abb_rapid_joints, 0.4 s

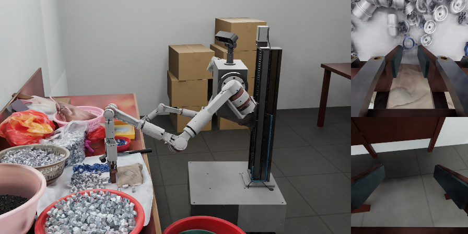R joints 112 -78 -87 -78 16 50 -7, 723 -396 -192, 77 1 -63, 0 -100 -1, 77. L joints -140 -61 104 -70 -32 116 -21, 661 628 16, 0 0 -100, 33 -94 0, 27. Torso joints 344. Base. Head 32 38. Camera 371 2164 880, 0 -94 -34, -100 0 0
T_ROB_R: MoveAbsJ [111.7,-78.1,-87.3,-78.5,15.7,50.4,-6.5], vmax, fine, tool0;
T_ROB_R: g_MoveTo 77.5;
T_ROB_L: MoveAbsJ [-140.3,-61.4,103.8,-69.6,-32.1,115.8,-21.2], vmax, fine, tool0;
T_ROB_L: g_MoveTo 27.0;
Set_torso [344.0];
Set_base [0.0,0.0,0.0];
Set_head [32.0,37.9];

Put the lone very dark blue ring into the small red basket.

T_ROB_L: MoveAbsJ [-141.8,-61.8,104.6,-66.7,-31.7,114.3,-20.8], vmax, fine, tool0;
T_ROB_L: g_MoveTo 5.8;
Set_head [31.8,37.9];
